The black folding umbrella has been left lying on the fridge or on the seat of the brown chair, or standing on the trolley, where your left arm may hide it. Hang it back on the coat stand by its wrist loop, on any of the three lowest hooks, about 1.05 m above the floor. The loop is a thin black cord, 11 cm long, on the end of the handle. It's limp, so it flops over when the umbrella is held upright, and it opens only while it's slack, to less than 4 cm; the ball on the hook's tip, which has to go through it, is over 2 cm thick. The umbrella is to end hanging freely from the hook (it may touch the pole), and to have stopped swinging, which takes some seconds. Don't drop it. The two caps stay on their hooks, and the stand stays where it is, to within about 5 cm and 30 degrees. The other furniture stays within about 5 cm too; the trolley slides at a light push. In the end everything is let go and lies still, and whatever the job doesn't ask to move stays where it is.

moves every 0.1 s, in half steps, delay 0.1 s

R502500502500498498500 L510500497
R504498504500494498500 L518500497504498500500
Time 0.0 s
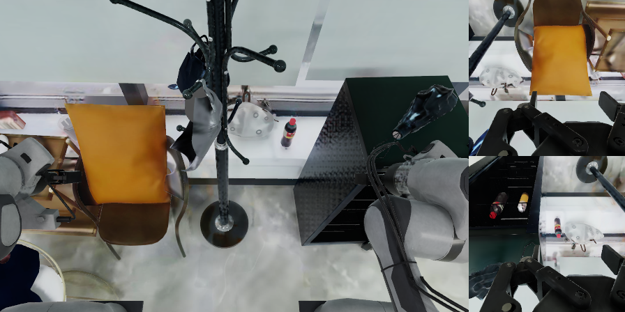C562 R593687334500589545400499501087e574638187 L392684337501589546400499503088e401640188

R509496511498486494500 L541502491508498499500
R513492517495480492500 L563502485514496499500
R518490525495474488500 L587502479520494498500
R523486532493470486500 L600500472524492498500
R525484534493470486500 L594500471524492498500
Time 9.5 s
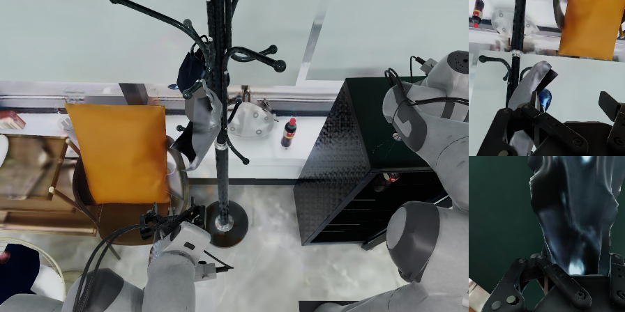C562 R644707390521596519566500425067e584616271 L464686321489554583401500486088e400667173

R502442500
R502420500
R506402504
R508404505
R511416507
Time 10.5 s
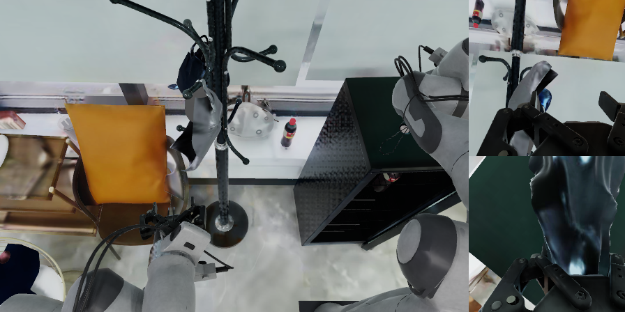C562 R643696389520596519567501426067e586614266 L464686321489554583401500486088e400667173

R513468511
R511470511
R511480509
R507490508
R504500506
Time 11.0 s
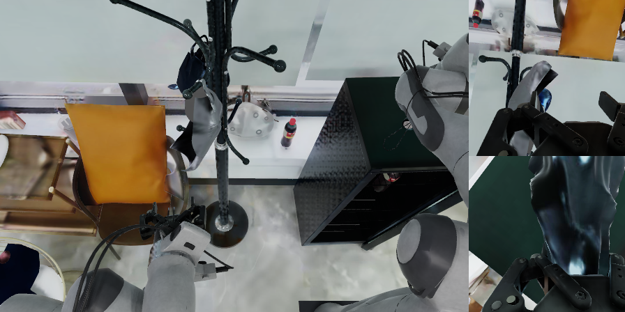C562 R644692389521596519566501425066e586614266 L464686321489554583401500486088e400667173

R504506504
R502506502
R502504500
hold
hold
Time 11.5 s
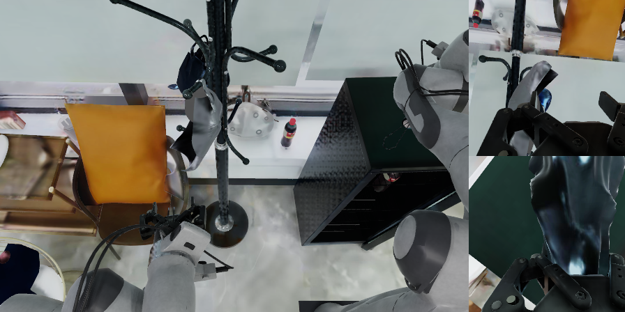C562 R644693390522596518565499424066e585615268 L464686321489554583401500486088e400667173

hold
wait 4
R494496496
R487492491500502502490
R474482480498506502490
R462474469496510504490
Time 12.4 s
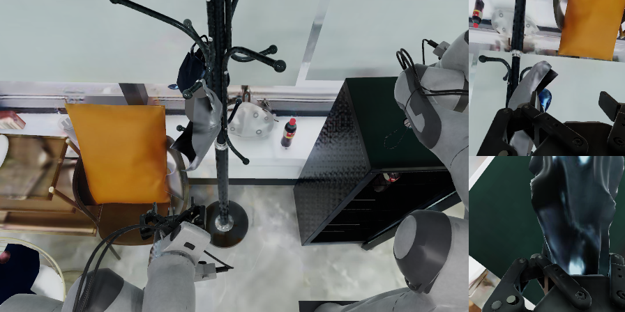C562 R645692390522596518565499424066e586615267 L464686321489554583401500486088e400667173

R440468452494514506490
R425464441492518507490
R434472449494516506490
R429480441494518506490
R427488435492520507490
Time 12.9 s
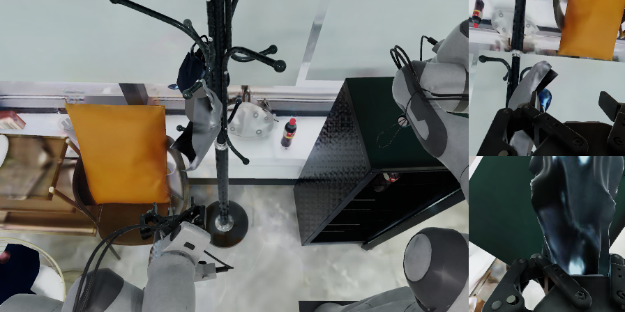C562 R636686384521597512556498417066e587613261 L464686321489554583401500486088e400667173

R422492428490522507490
R414494424490524507490
R412496422490524507490
R412500420491526509490
R433504437492518507490
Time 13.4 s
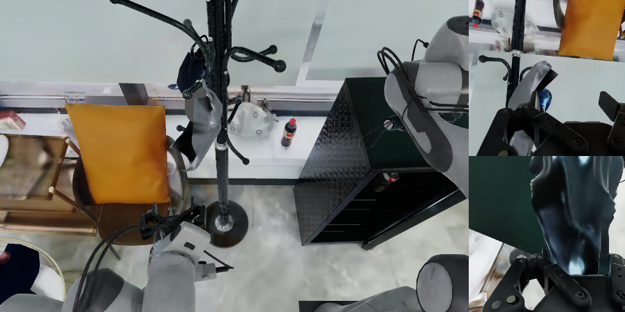C562 R624683373519598503542495410066e589613253 L464686321489554583401500486088e400667173

R435504435492520505490
R433504433492522505490
R422504426490524505490
R435504439492518505490
R433504435492518505490
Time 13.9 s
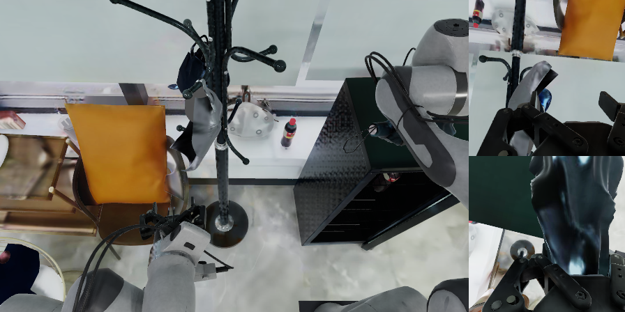C562 R612682363515599496528491405066e590612247 L464686321489554583401500486088e400667173

R429506431490522507490
R418506424489526509490
R429506437493520509490
R425508438493520509490
R421512434491524511490
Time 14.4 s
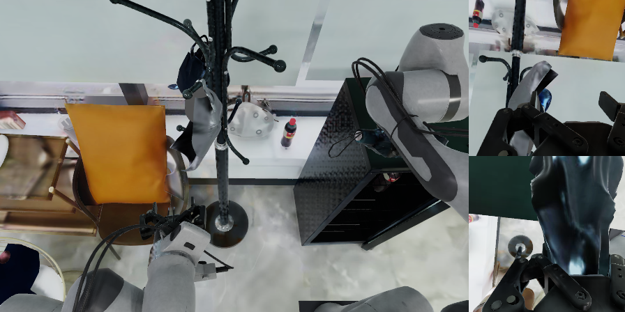C562 R601681353511599489514487402066e591613241 L464686321489554583401500486088e400667173

R412514426489528511490
R429514439491520509490
R429518439491520509490
R423524438489524509490
R415528432487528511490
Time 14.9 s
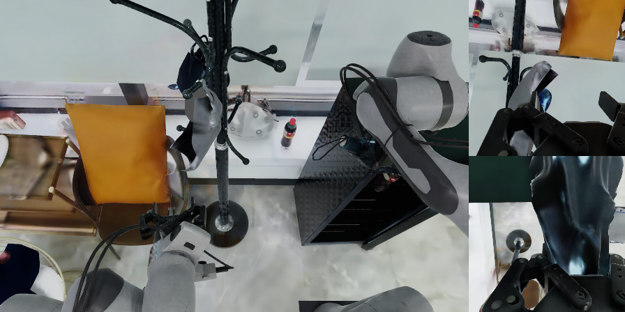C562 R590682345505598483501483401066e591613237 L464686321489554583401500486088e400667173

R408536431487530511490
R406540431487532511490
R408544431487532509490
R434536445490524507490
R434538449490524507490
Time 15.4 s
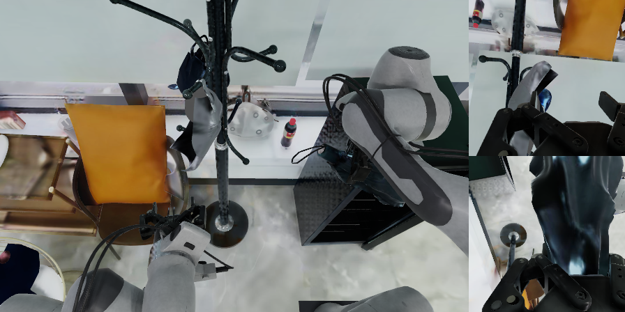C562 R575688336496597476483475405066e591614234 L464686321489554583401500486088e400667173

R430544451491526509490
R418552450489530511490
R435544461493522509490
R433550463493524509490
R429554463493526509490
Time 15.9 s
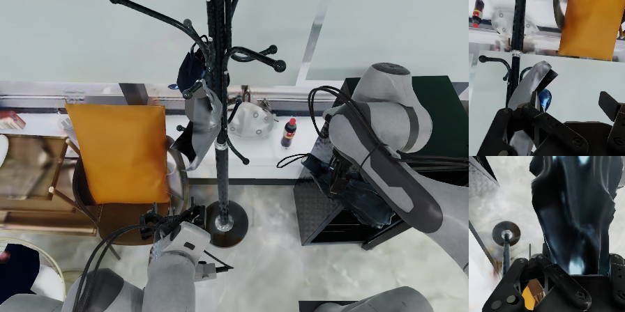C562 R564694329489595470470468410066e591614233 L464686321489554583401500486088e400667173

R423556460493530509490
R421564460491530509490
R419570460491532509490
R427566463491528509490
R429568469491528509490
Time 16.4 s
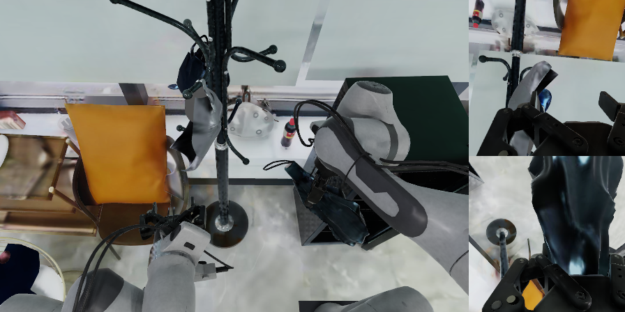C562 R552703325480593468457462418066e590614232 L464686321489554583401500486088e400667173

R434568475491526509490
R438566481490524507490
R453552484492518505490
R459546485492514503490
R463540487494514502490
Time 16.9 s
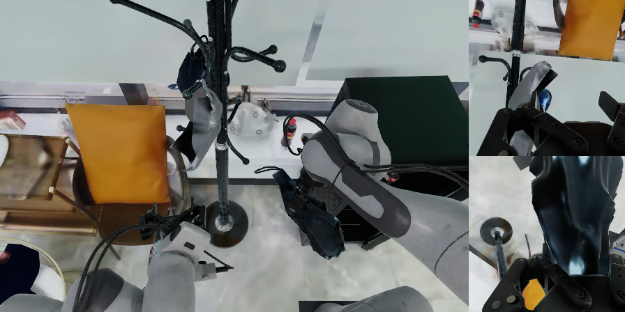C562 R542713322472590468448457426066e589613234 L464686321489554583401500486088e400667173

R463538489494512504490
R467536488494512504490
R469534486494510502490
R473532486494510502490
R473530486494508502490
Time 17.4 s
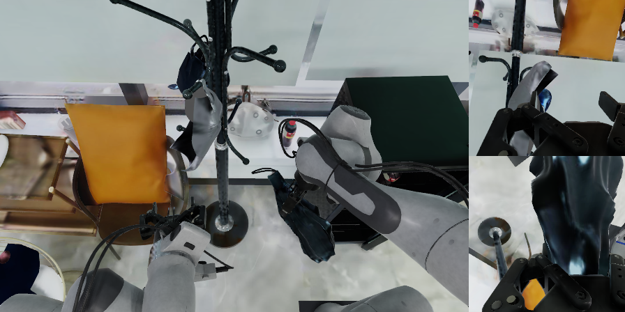C562 R539717322469589468445455430066e588613236 L464686321489554583401500486088e400667173

R473530488496508502490
R475528488496508502490
R479524488496506502490
R483520485496506502490
R485516487496504502490
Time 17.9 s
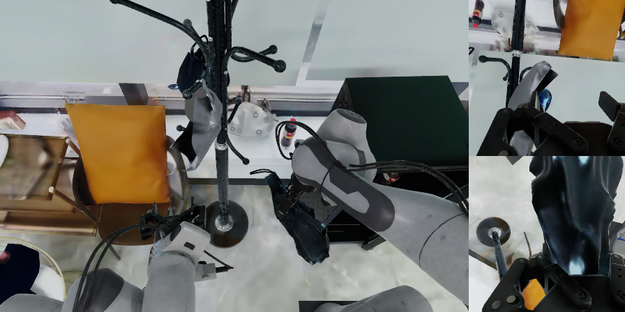C562 R537720323467589468443454432066e587613237 L464686321489554583401500486088e400667173

R485514487
R487512487
R487512487
R489512489
R491510491
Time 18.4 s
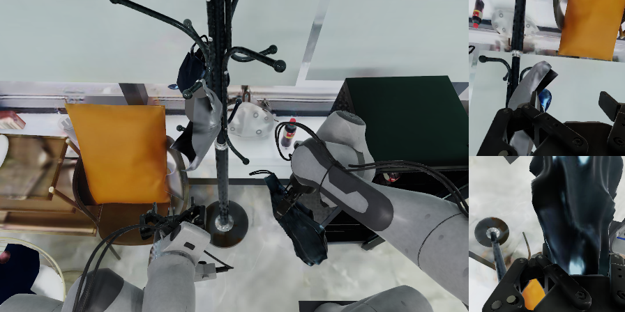C562 R535721322466588467443453433066e587613238 L464686321489554583401500486088e400667173

R496504494
hold
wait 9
R499500508
R495502514
R486504527
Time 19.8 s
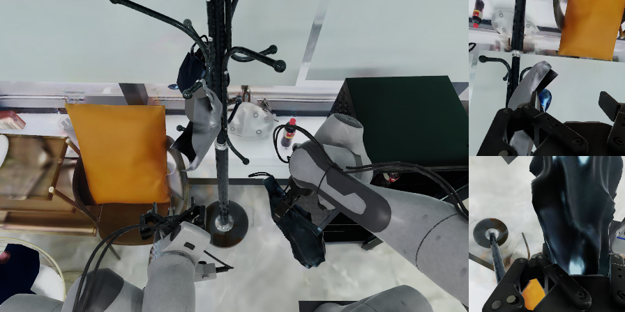C562 R534722321466588467442453433066e587613238 L464686321489554583401500486088e400667173

R479508540
R474508550
R470510556
R470508556
R470506556
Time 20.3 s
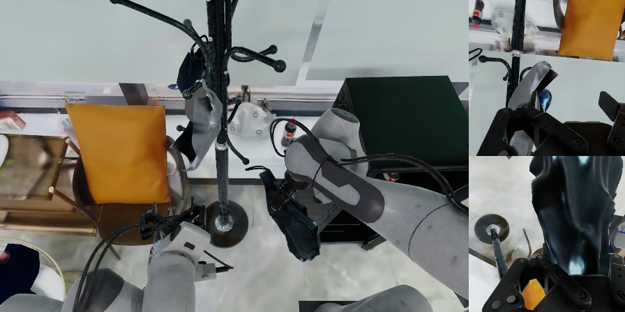C562 R531721327465588469442453433066e584612243 L464686321489554583401500486088e400667173

R470506556
R468504555
R472508558
R475512564500496500490
R486524575502494502490
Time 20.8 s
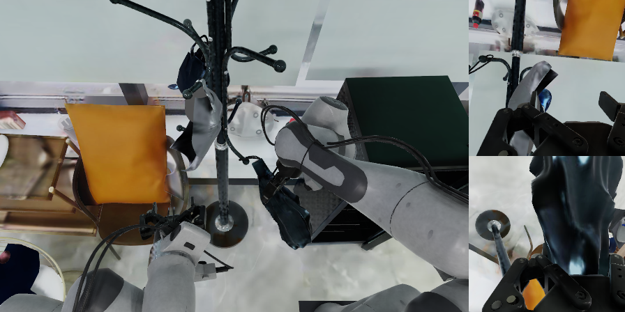C562 R527721335465588469442453433066e581612251 L464686321489554583401500486088e400667173

R495534587506490506490
R503552590513486511490
R509568592517482517490
R513558569515484513490
R508568558519484517490
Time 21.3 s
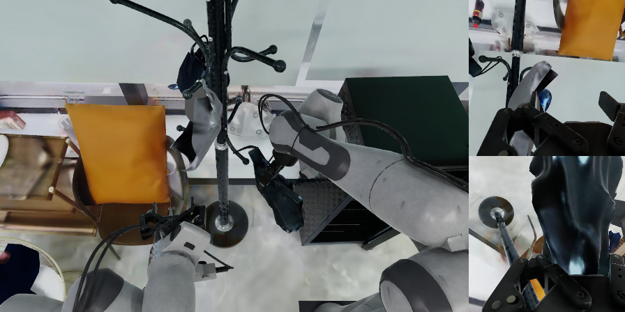C562 R525728349461588474448456427066e575613262 L464686321489554583401500486088e400667173

R502576552524482520490
R499564540521484518490
R501576536524482520490
R501586534528480522490
R502574528523482518490
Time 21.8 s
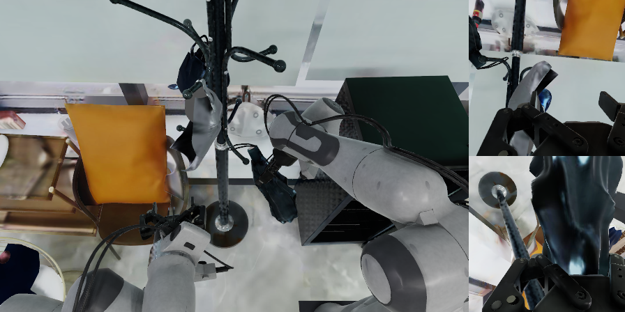C562 R523737356452586482458460419066e572615270 L464686321489554583401500486088e400667173

R494580527526484520490
R480580530530484524490
R482564523525486518490
R471566520528486520490
R460566523530486524490
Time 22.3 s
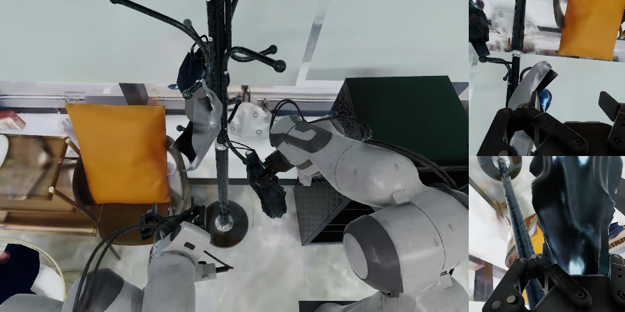C562 R519749361441580491469467411066e568619278 L464686321489554583401500486088e400667173

R465554521526488520490
R460560525528490522490
R452562532530490524490
R460552533528490520490
R458560533528490520490
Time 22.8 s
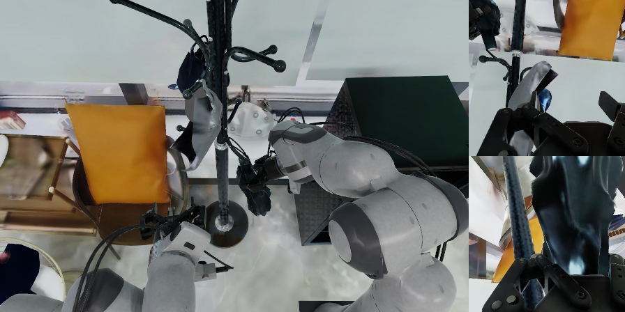C562 R510757364429570501477477405066e564623286 L464686321489554583401500486088e400667173

R455562536528490520490
R462550531523492516490
R466550529521492514490
R470544526519492513490
R472540526519492513490
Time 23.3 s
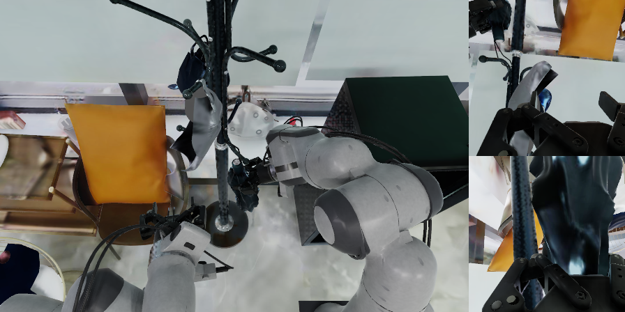C562 R502766368422563507481487403066e561629295 L464686321489554583401500486088e400667173

R480532522515494509490
R483530519513494507490
R485526517512494505490
R487524515512494505490
R487524515512496505490
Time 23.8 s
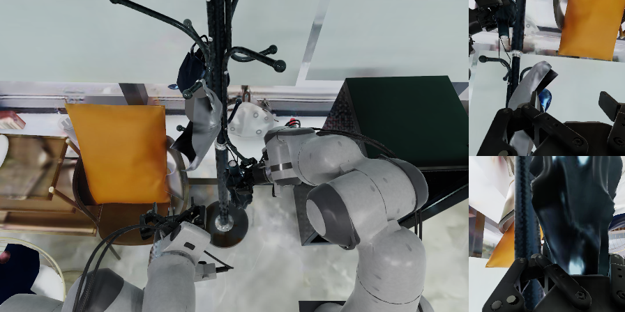C562 R498770370420559510482492402066e559634299 L464686321489554583401500486088e400667173

R489524513510496505490
R489524513510496505490
R491524511510496505490
R493520509510496505490
R496516506508496503490
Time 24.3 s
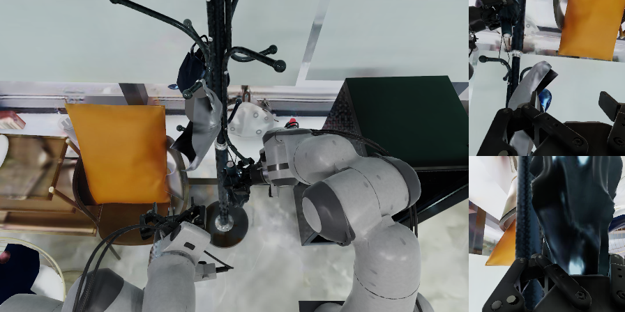C562 R495772372419558512482495402066e558636301 L464686321489554583401500486088e400667173

R500512506506496504490
R502510506506496504490
R502508506506496504490
R502508504506496504490
R502508502504496502490
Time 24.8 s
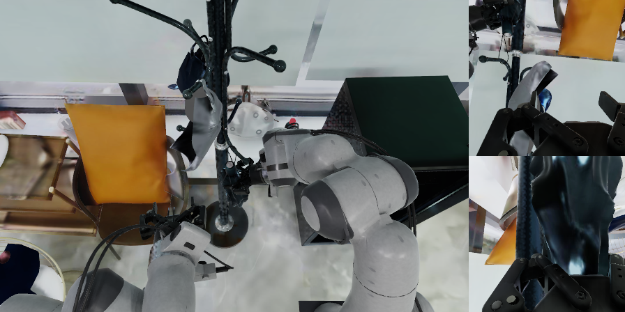C562 R495773373419557512483497402066e558637302 L464686321489554583401500486088e400667173

R502508502
R500504500
hold
hold
hold
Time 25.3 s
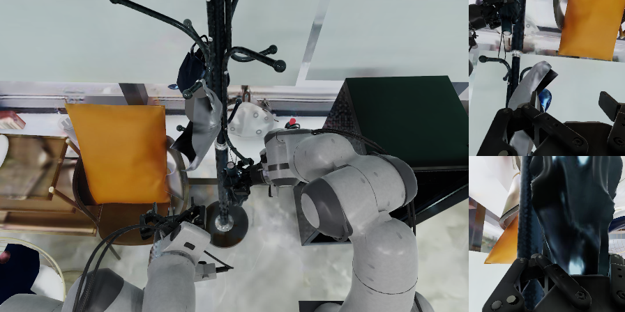C562 R495775373418556512484498401066e558638304 L464686321489554583401500486088e400667173

hold
hold
hold
R502498498500500500521
R502498498500500500521
R502498498500500500521
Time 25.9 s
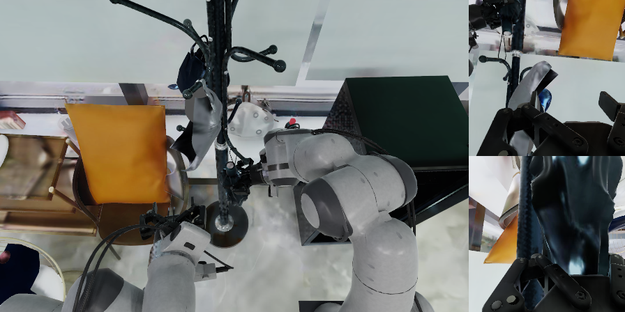C562 R495774373418556512484498401069e558638304 L464686321489554583401500486088e400667173

R502500498500500500515
R504502498500500498507
R504502496
R504502496
R504502496
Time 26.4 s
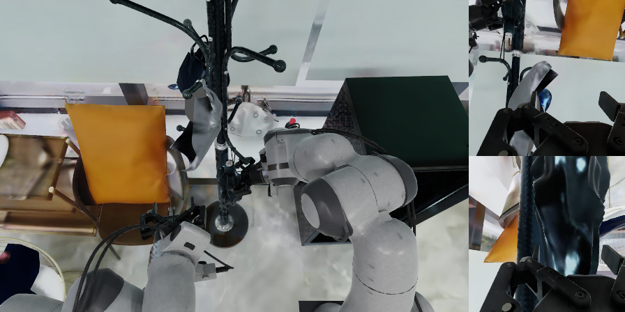C562 R494774373418555512484499401087e558638304 L464686321489554583401500486088e400667173

R504502496
R504502496
R504502496
R504502496
R512498495
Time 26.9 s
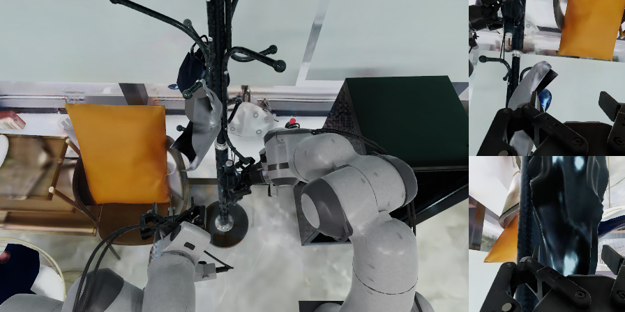C562 R494774373418555512484499401087e559638304 L464686321489554583401500486088e400667173

R520492494
R540476493
R555462490
R571448487
R579438484
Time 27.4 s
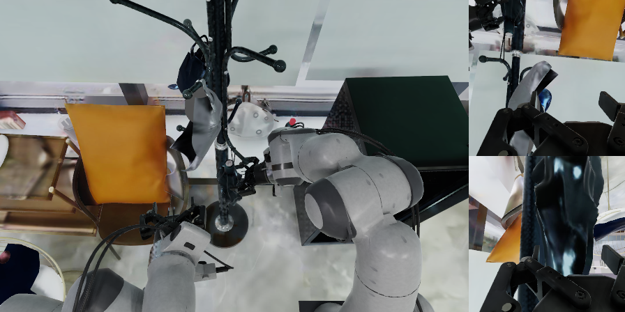C562 R500772373419557513484500401087e560636302 L464686321489554583401500486088e400667173

R577434480
R573436478496500504500
R552446478494500506500
R537458479494500504500
R517474483494500504500
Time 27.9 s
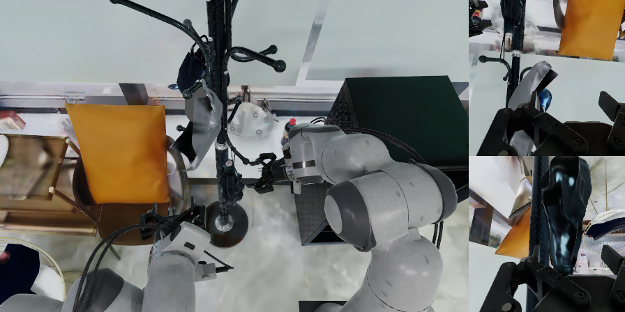C562 R514763372419557514484501401087e567629295 L464686321489554583401500486088e400667173

R503484488494498504500
R497490490494498504500
R496494494494498504500
R498494496494500504500
R498494496494500504500
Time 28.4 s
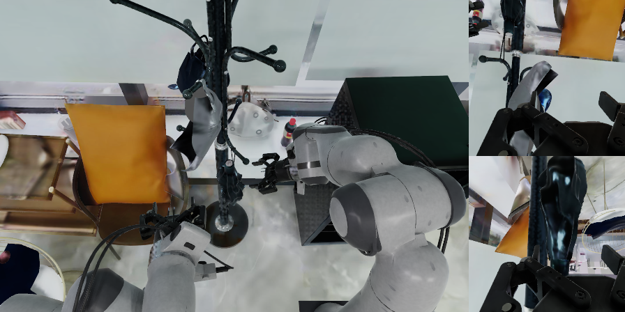C562 R516761370419557513484500401087e568627293 L464686321489554583401500486088e400667173

R498496498
hold
hold
hold
hold
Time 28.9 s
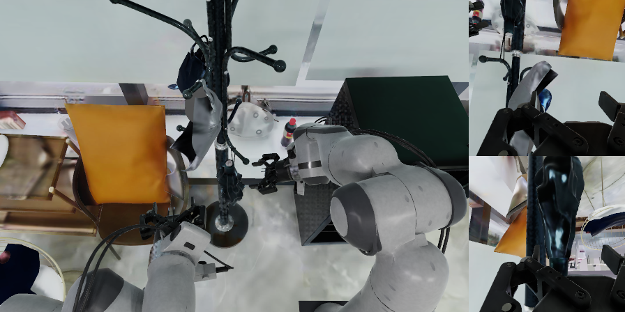C562 R515760370418556512484498401087e568627293 L464686321489554583401500486088e400667173

hold
hold
hold
hold
hold
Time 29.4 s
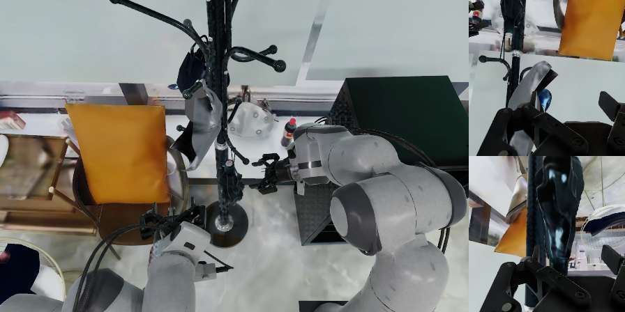C562 R515760369418556512484498401087e568627293 L464686321489554583401500486088e400667173

hold
hold
hold
hold
hold
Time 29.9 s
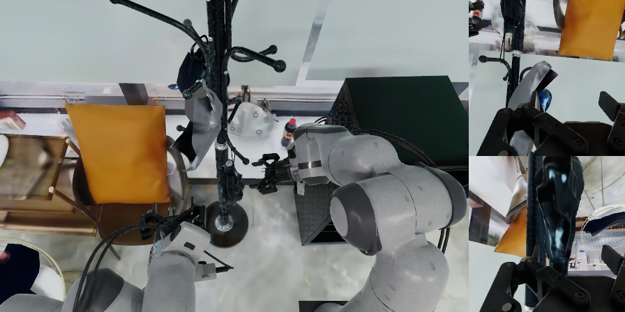C562 R515760369418556512484498401087e568627293 L464686321489554583401500486088e400667173

hold
